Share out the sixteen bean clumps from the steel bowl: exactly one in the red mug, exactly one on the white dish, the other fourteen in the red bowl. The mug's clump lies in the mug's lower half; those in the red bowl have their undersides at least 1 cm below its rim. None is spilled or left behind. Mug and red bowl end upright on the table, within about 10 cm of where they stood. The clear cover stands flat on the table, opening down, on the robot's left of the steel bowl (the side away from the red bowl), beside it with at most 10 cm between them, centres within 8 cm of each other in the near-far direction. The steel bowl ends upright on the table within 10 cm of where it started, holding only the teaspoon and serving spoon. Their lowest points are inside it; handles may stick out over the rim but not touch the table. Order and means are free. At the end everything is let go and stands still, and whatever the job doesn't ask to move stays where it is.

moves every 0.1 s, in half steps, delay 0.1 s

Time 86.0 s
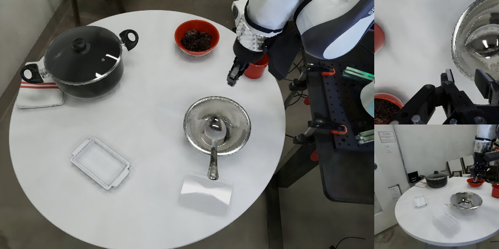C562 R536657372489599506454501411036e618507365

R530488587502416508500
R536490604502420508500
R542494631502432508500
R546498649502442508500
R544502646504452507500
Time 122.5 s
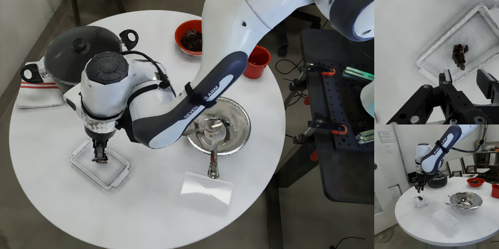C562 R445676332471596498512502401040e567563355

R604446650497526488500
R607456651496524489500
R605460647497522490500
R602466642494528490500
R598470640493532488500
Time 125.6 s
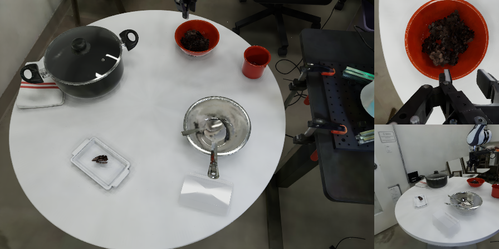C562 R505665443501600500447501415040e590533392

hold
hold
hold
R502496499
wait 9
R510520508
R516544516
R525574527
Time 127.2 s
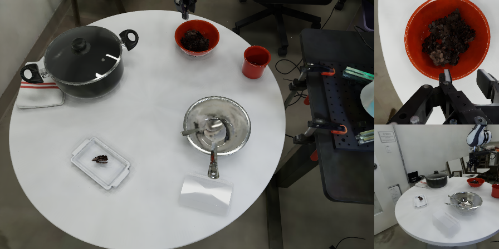C562 R505666444501600500446501416040e590535393

R527600538
R520604539
R513600534
R503586526
R493574520
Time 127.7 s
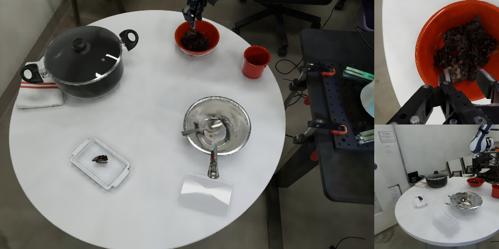C562 R512680448503600499445501416040e588541398

R487568517
R483568515
R481564516
R483562515
R483546515
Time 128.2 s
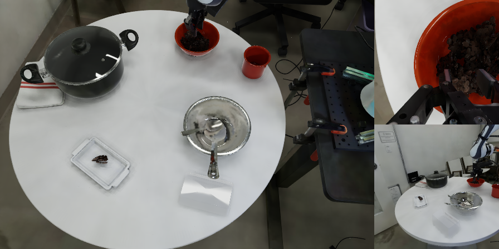C562 R513689448503600499446501416040e585547400

R484534516
R484522516
R484516516
R485514514
R486516513
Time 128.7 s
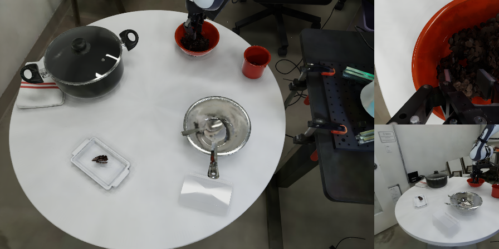C562 R512692449502600499446501416040e584550401

R490516511502498503460
R492514507501500502460
R498508504500500500463
R500504500500500500473
R502502499500500500484
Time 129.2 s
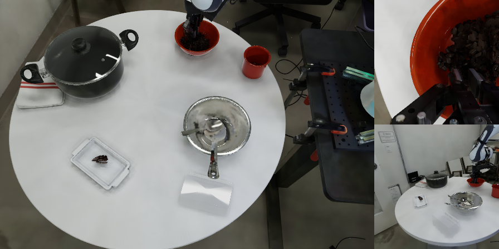C562 R510694450500600500446500416011e583551401

R507508496499500498494
R507506496
R507506496
R507506496
R507506496
R507506496
R507506496
R507506496
R507506496
R506506494
R506506494
R506506494
R506506494
R506506494
R506506494
R506506494
R506480494499500498540
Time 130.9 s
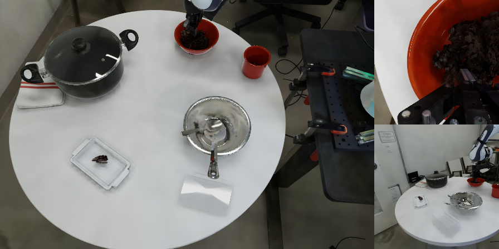C562 R510694451500600501446501416000e583551401

R506456494499500498540
R498430485499500498537
R491402473499500498527
R479380448498500497517
R470370420498500497508
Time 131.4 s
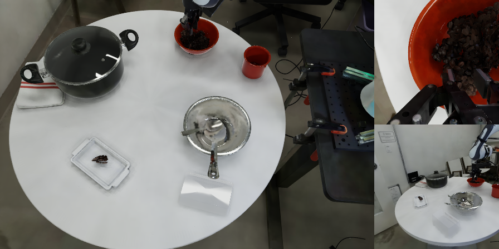C562 R507687451499600501447500415040e584548399

R466370402
R469374395497504495500
R479390405497506495500
R489404421499506494500
R500424440500506496500
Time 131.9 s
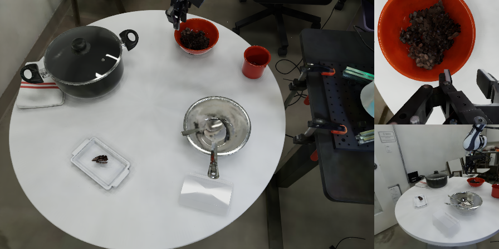C562 R496669436499600500449500414040e585539391

R508440454500506496500
R517456469500506496500
R522468478499506494500
R525472483499506494500
R523474484500506496500
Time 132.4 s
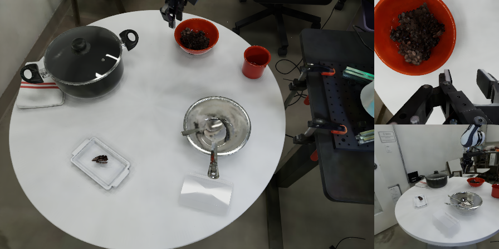C562 R494665433499600500449500414040e586536388

R521474485500506496500
R521474485500506496500
R520474486500504496500
R515480489
R509488492
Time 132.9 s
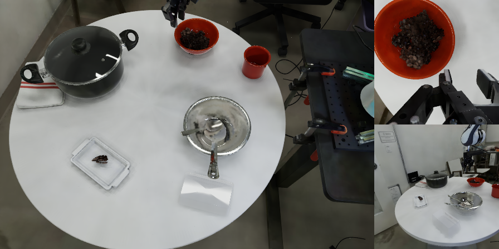C562 R496662431500600499446500416040e587534388

R503498498
R501504502
R498506504
R496506505
R493504504
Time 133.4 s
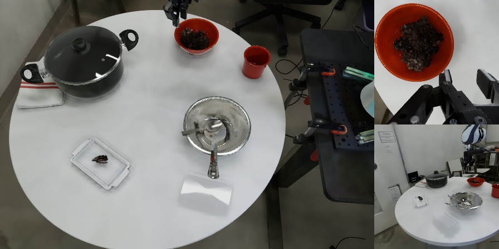C562 R498661430501600500446501416040e588532387

R493504504
R493504504
R493504504
R493504504
R493504504
R493504504
R493504504
R493502504
R495502503
hold
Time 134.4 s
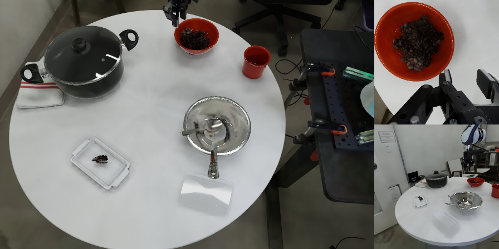C562 R497661431501600500446501416040e588533387

hold
hold
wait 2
R514504524
R526510548
R539516570500502500500
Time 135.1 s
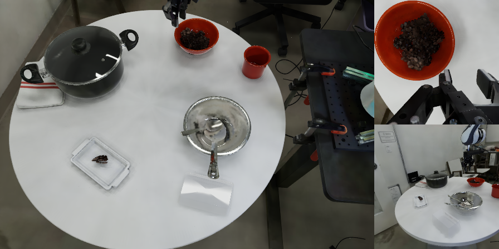C562 R497662432501600500446501416040e588533388

R546520582
R537520571
R528516556
R511510531
R500504512
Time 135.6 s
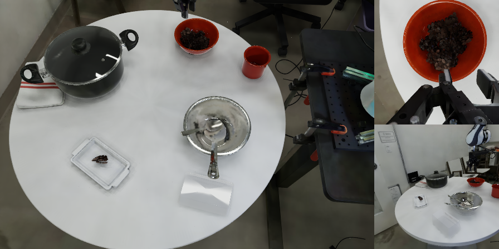C562 R505665444502600501444502417040e589535392

R495502503
R495500499
R495500499
R496502498
hold
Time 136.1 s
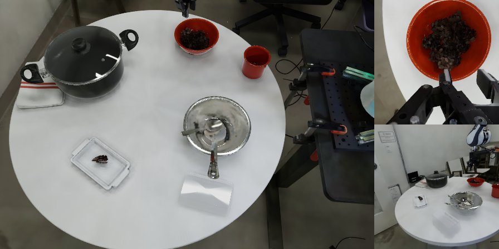C562 R505665446502600501445502416040e589535393

hold
hold
hold
hold
hold
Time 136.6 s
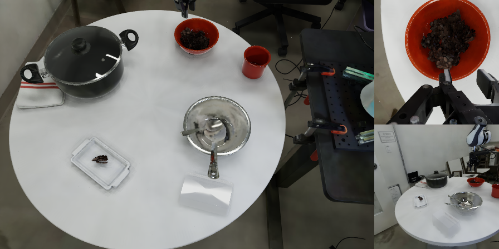C562 R505665445501600500446501416040e589535393

hold
R506506499500512500500
R511512498500524500500
R521524500500548500500
R530536499502564499500
R538544498503578498500
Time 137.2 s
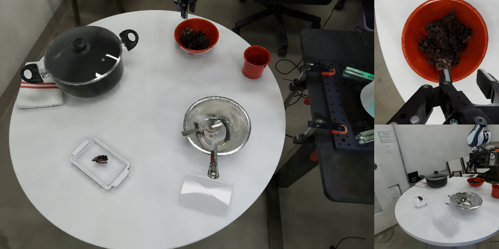C562 R505668445500600498433499426040e588536393

R540546493503584498500
R541546490505586497500
R541544490505588497500
R541542490505588497500
R540542493503588498500
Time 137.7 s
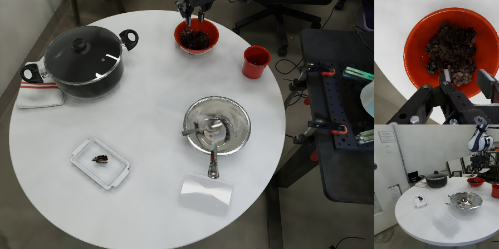C562 R511677445500600499405500469040e586538391

R535536493502582496500
R530528496502576496500
R525524495503562498500
R520522495503552498500
R521532492503534498500
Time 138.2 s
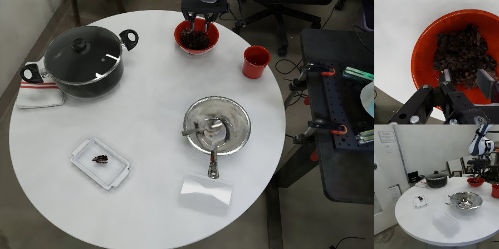C562 R515683445500600499400500509040e583540389

R522542494502520496500
R519550496502512496500
R514556496502508496500
R508552498503508498500
R501548497503506498500
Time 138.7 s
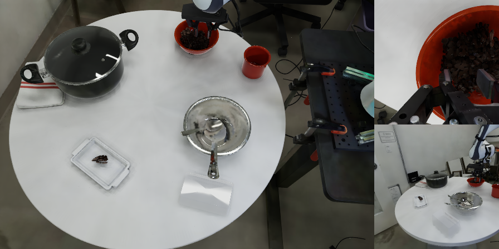C562 R518691444500600499402501518040e581544389

R496530498
R492516498
R492506498
R493500495
R493500495
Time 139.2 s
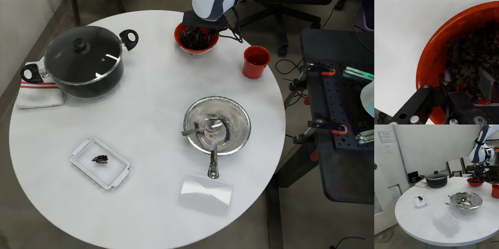C562 R519696444501600500402501518040e579547390

R495500496
R495502496500504500460
R498502497500502500460
R501502497499502498463
R502502499499500498473
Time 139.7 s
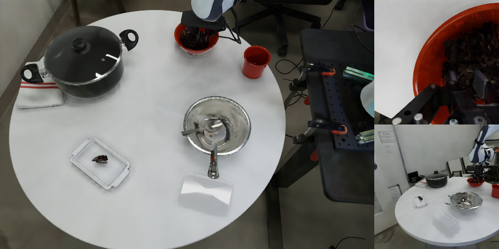C562 R518695444500600500402500521026e579548389

R502502499499500498475
R502502499499500498475
R502502499499500498475
hold
hold
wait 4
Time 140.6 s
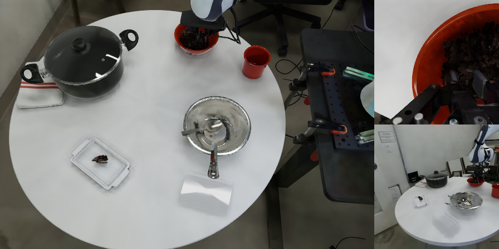C562 R517695444501600500402501521026e579548389

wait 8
R502474499
R501448497
R491424493500496500490
R480402489501492502490
R476402486499470503490
R478412485499448503490
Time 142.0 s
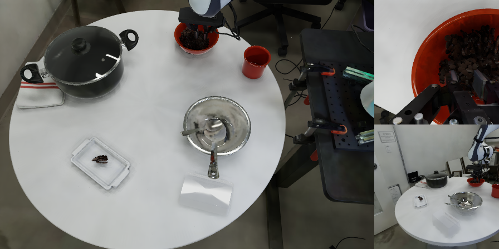C562 R515689443502600500401502517026e579545387

R473418481499428503490
R467422475498418504490
R458418471497412502490
R452414473495410503490
R449410476496410505490
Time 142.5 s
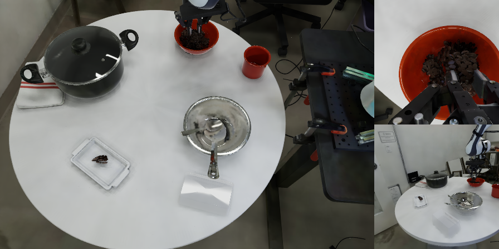C562 R508679438503600501405504470026e582539386

R449410481496410505490
R454414485496416505490
R457418486496422505490
R463428492498434504490
R469436495498444504490
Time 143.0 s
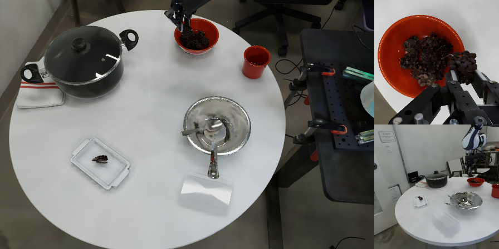C562 R499668433503600501430502429026e584536386

R478448499498458504490
R485456502498468504490
R492462507499478505490
R496466509499486505490
R496468509499490505490
